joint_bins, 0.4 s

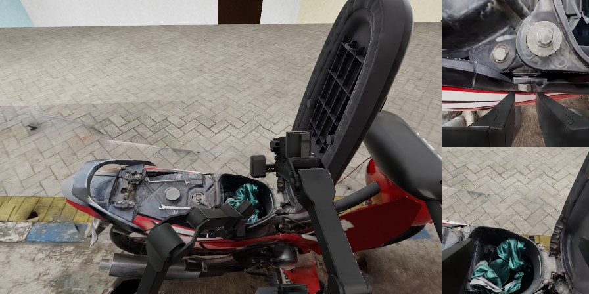R joints 0 71 75 -44 -1 0, 357 -204 505, 77 3 -63, 2 -100 -2, 86. L joints -50 119 67 -37 -23 -48, 277 -11 173, 30 24 -92, 2 -97 -25, 16. Camera -79 -6 1041, 68 -4 -73, -5 -100 1

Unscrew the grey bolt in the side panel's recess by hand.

128 128 128 128 128 128 255 130 131 128 132 128 130 48
